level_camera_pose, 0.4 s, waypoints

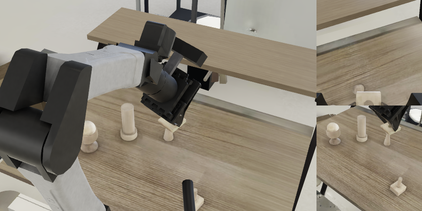R 26 591 659, 43 76 49, 71 5 -70, 42. Camera 696, 0 65 76, 100 0 0
R507648415543576549571505430042

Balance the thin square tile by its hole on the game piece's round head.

R502648417541578548574502433000
